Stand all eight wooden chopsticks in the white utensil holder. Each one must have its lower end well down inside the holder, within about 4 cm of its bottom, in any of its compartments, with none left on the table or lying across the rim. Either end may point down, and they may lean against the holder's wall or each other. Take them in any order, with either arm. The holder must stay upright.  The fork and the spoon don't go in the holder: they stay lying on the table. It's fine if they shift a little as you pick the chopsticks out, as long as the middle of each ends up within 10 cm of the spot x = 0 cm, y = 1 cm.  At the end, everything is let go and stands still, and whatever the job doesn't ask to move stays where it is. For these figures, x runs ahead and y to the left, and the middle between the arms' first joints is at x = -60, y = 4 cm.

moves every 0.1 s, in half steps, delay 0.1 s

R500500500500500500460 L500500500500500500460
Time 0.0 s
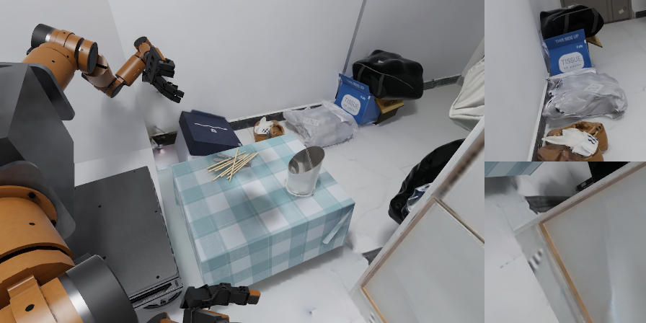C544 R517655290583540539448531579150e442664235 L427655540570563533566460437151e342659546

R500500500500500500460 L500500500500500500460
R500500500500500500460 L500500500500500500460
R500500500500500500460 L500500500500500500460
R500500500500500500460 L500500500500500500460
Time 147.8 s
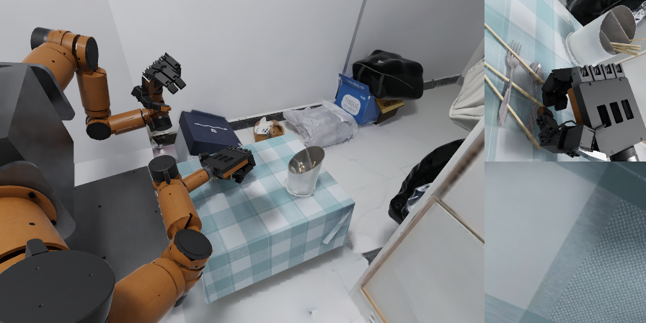C544 R497696430515599498403514482010e473643321 L443621451560550438565424501084e348672480

hold
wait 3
R500500496
R501500490498500500500
R503498488
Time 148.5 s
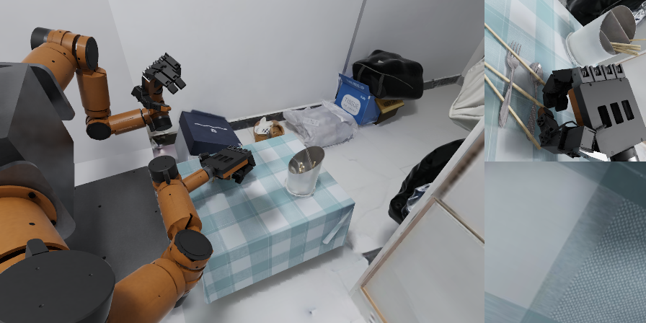C544 R497696429515599498403514482010e474643320 L443621451560550438565424501084e348672480

R503498492498500500500
R501500494
R501500494498500500500
R501500492
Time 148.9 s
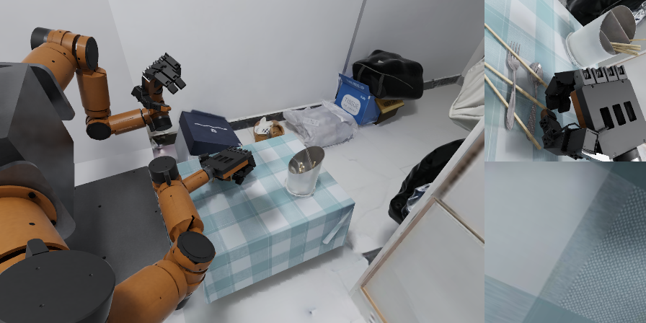C544 R497695427515599496403514481010e475643319 L443621451560550438565424501084e348672480

R501498492
R501498494498500500500
R502500496
R502500496e497510492
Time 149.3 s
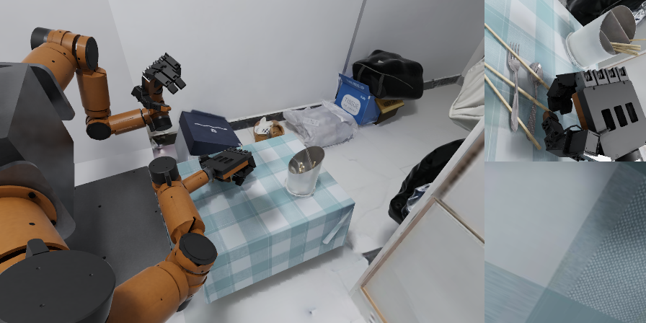C544 R497695426516599495403514481010e476644318 L443621451560550438565424501084e348672480

R501500494e497512492
R499502494498500502500
R500500496
R500498496
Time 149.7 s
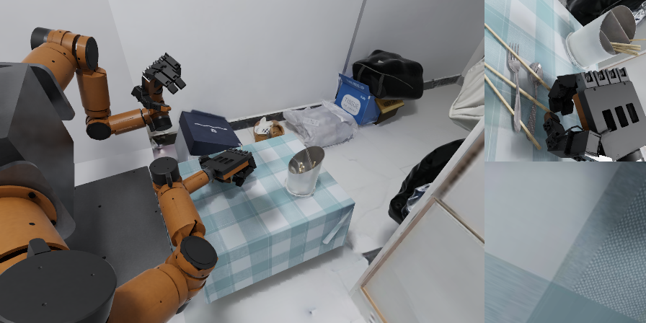C544 R497695425515599494403514481010e477645317 L443621451560550438565424501084e348672480

R500498496
R502500496
R503500494
R501500494498500500500
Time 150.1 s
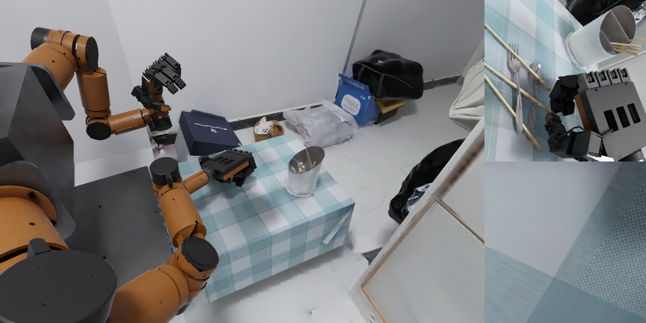C544 R497695424515599494403514481010e477645316 L443621451560550438565424501084e348672480

hold
hold
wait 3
R500488500492500499500
R500476500484500498500
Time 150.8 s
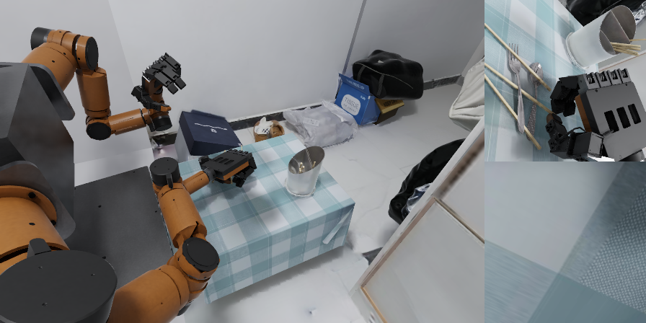C544 R498694423516598490403514480010e477644317 L443621451560550438565424501084e348672480

R500476504488500499500
R500476504488500499500e489498511
R500472502484500498500e483500512
R496474502484502500500
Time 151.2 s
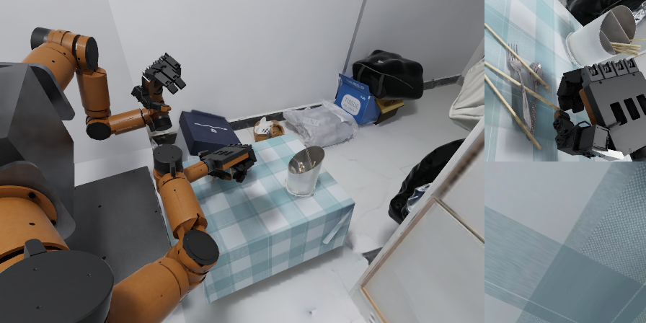C544 R498689423518596479403513479010e477641320 L443621451560550438565424501084e348672480

R498482504492500499500
R498480504492500499500
R500476498484500498500e480496516
R500476502486500498500e474504513
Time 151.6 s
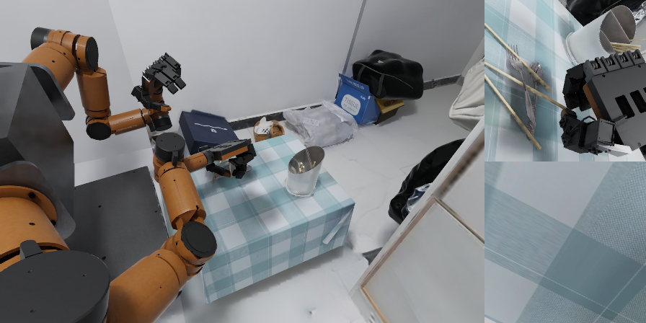C544 R498683423520593469403513478010e475638324 L443621451560550438565424501084e348672480

R496482500488500501500
R498476498484500498500
R498484500490500499500
R502490502
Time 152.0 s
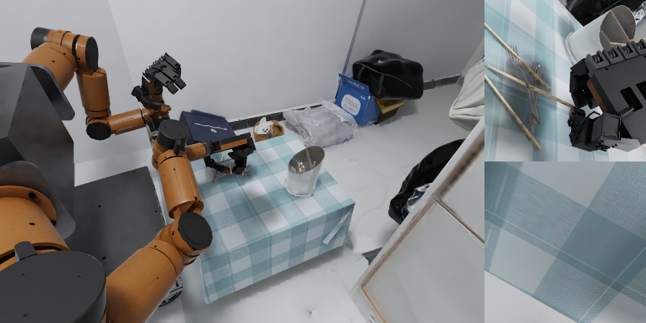C544 R498680423520590461403511477010e473635327 L443621451560550438565424501084e348672480

hold
hold
hold
R501496494498500500500
R502492486494500499500
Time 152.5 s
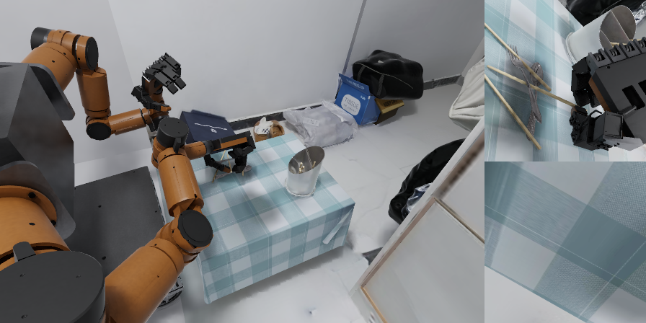C544 R498680422520589460403511476010e474634328 L443621451560550438565424501084e348672480

R502492486
R501494490498500500500
R503496492496500500500e492514495
R503496492e490514497
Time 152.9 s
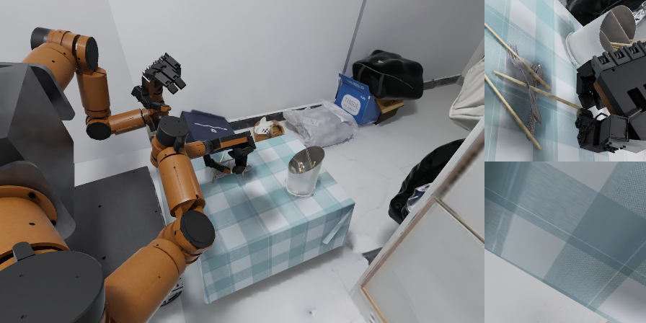C544 R498678420521588457404511476010e475634327 L443621451560550438565424501084e348672480

R497500494
R501498494498500500500
R501498494
R500498496
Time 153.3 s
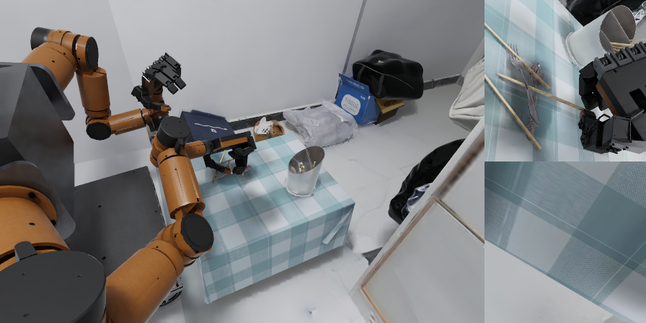C544 R498677418520587456403510476010e474636327 L443621451560550438565424501084e348672480

R500498496
R501498494498500500500
R501498494
Re492508499
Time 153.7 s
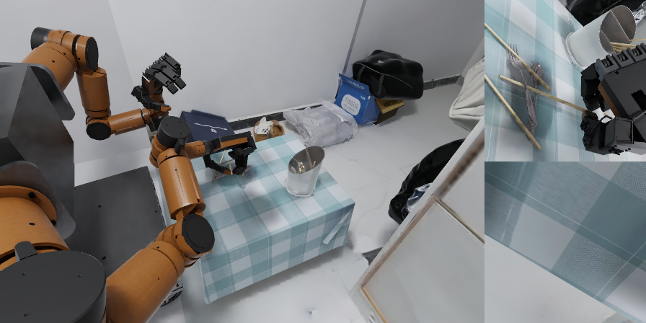C544 R498677417521587455404510476010e474636326 L443621451560550438565424501084e348672480

R500498496498500500500e490510499
R498500496
R500498496
R500498496
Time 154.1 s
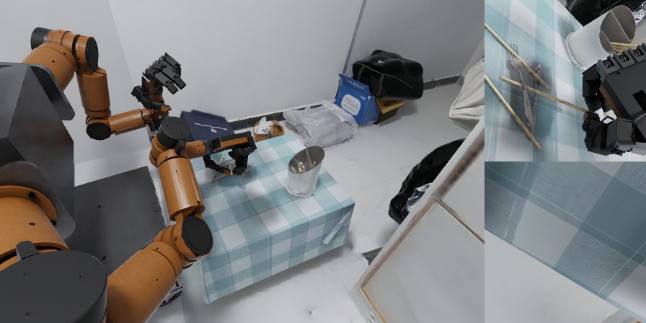C544 R498677417521587455404510476010e474637326 L443621451560550438565424501084e348672480

R500500496498500500500
R500500496
R500498496
hold
